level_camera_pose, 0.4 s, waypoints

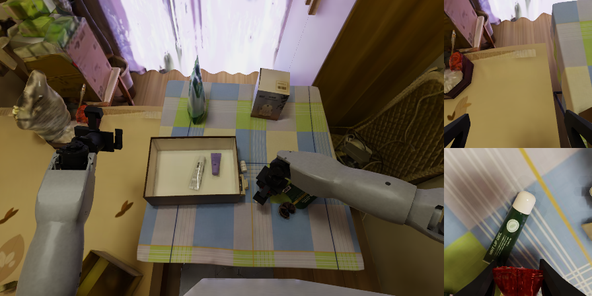R 195 840 270, -7 99 -9, -80 0 59, 39. L -380 646 407, -8 62 78, 99 15 -2, 89. Base. Head 0 62. Camera 860, 2 88 47, 100 -2 0
R549710317493599491420500559039 L405661352492562578599515498089 B500500500 E500500

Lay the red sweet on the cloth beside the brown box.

R542707315493599490419500559037 L405661352492562578599515498088
